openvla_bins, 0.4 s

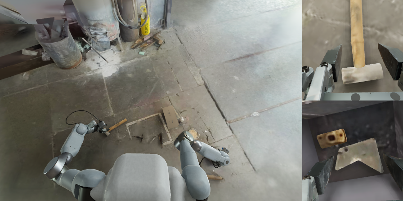R 542 507 1357, 14 34 93, 66 67 -34, 73. L -398 249 1416, 47 9 88, 55 74 -37, 52. Camera 1462, -1 -44 -90

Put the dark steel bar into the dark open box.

128 118 110 128 128 128 184 128 128 128 128 128 128 132
